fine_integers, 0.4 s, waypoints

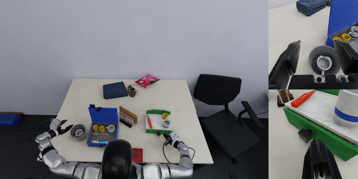R 277 -285 49, 74 56 -38, 60 -80 1, 0. L 305 373 181, 78 -50 -37, -54 -84 0, 57. Camera -116 -47 1008, 66 -2 -75, -1 -100 1
27694,-28499,4930,-22268,-7531,-15019,0,30505,37329,18066,22763,-6597,15414,5735

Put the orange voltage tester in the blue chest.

29935,-23098,10786,-22211,-6652,-14484,4107,30509,37325,18060,22730,-6603,15424,5646
